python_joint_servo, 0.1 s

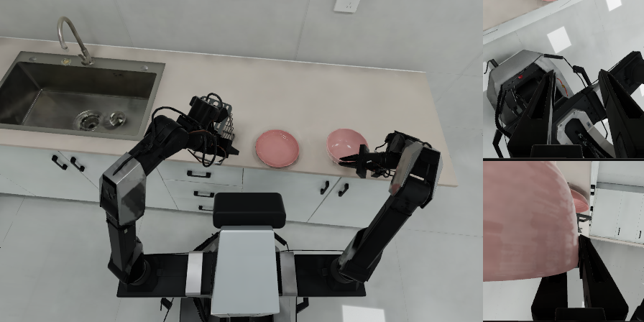R joints -23 120 -76 48 51 75, 344 -350 108, 31 72 -62, -95 26 -18, 7. L joints -41 111 -113 56 -19 -20, 293 36 264, 21 -61 -77, -48 -75 46, 36. Camera -134 22 988, 48 -2 -88, -1 -100 2
right.servo_j([-0.396, 2.090, -1.323, 0.835, 0.887, 1.306])
right.gripper.move(0.007)
left.servo_j([-0.721, 1.932, -1.976, 0.981, -0.323, -0.342])
left.gripper.move(0.036)

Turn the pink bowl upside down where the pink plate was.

right.servo_j([-0.278, 1.985, -1.253, 0.796, 0.804, 1.364])
right.gripper.move(0.000)
left.servo_j([-0.731, 1.936, -1.954, 0.953, -0.315, -0.352])
